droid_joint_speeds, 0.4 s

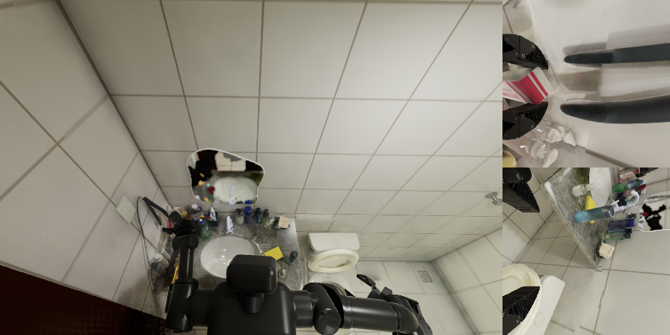R joints 41 -84 56 -67 -104 -82 55, 173 -529 123, 70 56 -44, 62 -78 0, 105. L joints -9 15 8 -101 43 26 76, 470 529 151, 30 82 -48, 94 -34 0, 51. Camera -99 9 1309, 68 0 -73, 1 -100 1

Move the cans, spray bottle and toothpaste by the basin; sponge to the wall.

[0.00, 0.00, 0.00, 0.00, 0.00, 0.00, 0.00, 0.00, 0.09, -0.03, 0.05, -0.33, 0.07, 0.14, 0.26, 0.90]
